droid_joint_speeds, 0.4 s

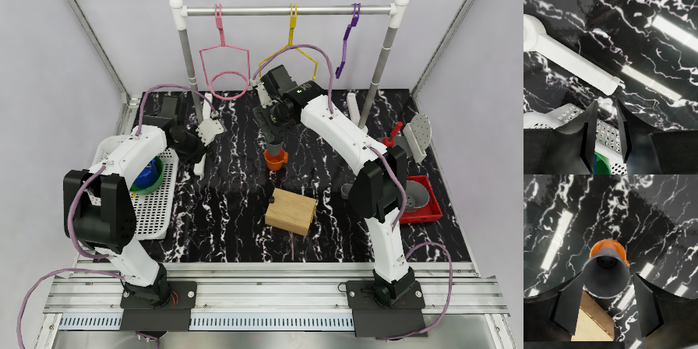R joints 34 126 124 -57 1 0, 426 -14 165, 44 28 -85, 55 -83 1, 59. L joints -9 99 76 -43 16 48, 387 226 106, 35 -34 -87, -85 -51 -14, 20. Camera -119 10 850, 51 2 -86, 0 -100 -2

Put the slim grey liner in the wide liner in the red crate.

[-0.14, -0.38, -0.47, 0.07, 0.02, 0.01, 0.47, -0.27, 0.06, 0.16, -0.05, -0.11, -0.25, 0.76]
